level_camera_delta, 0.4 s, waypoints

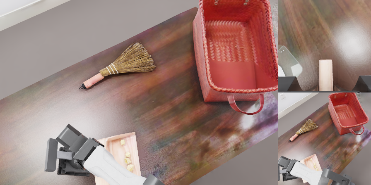R -197 971 71, -52 84 -19, -7 18 98, 34. Camera 1005, 0 94 33, 100 0 0

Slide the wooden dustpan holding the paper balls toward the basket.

R507492506500500500466
